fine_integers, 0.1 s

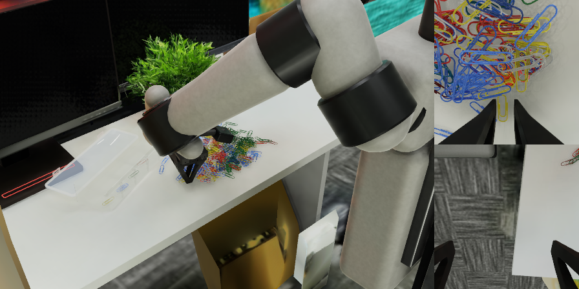R 296 -277 230, -4 1 -100, 100 0 -4, 89. L 462 30 12, -2 0 -100, -95 32 2, 16. Camera -270 646 773, 59 -57 -58, -70 -72 0
29646,-27737,22976,-21951,-21986,314,8943,46215,3043,1193,18274,-25415,-188,1643

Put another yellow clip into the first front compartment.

29634,-27711,22969,-21943,-21969,310,8943,46313,3115,871,18281,-25411,-182,1171
